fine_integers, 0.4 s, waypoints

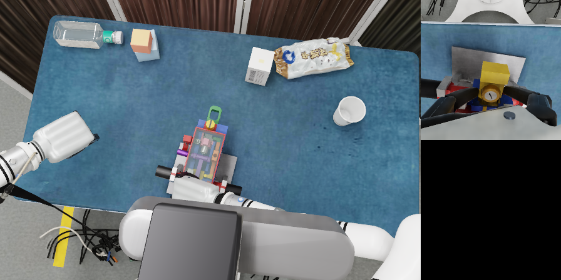R 264 33 134, 15 0 -99, -4 100 0, 31, tips -10 74 129, -9 127 135, -15 88 81, -33 87 76, -52 92 73. L 336 303 201, 1 0 -100, 72 -70 1, 0, tips -8 90 130, -5 113 139, 6 89 89, 23 90 84, 42 97 82. Camera 197 -20 1105, 21 3 -98, 13 -99 0
26353,3333,13400,-612,29872,-5,3086,-1008,7368,12916,-854,12690,13533,-1499,8801,8076,-3280,8735,7576,-5193,9235,7276,33580,30323,20062,28889,12208,52,0,-760,8998,13032,-532,11250,13901,558,8894,8880,2342,8995,8410,4193,9684,8166

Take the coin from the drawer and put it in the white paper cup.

26378,3310,13394,-596,29863,-40,2001,-1008,7368,12916,-858,12777,13556,-1499,8801,8075,-3282,8734,7586,-5193,9235,7276,33592,30344,20066,28889,12208,51,0,-756,8954,13057,-533,11239,13894,558,8894,8880,2342,8995,8410,4193,9684,8166
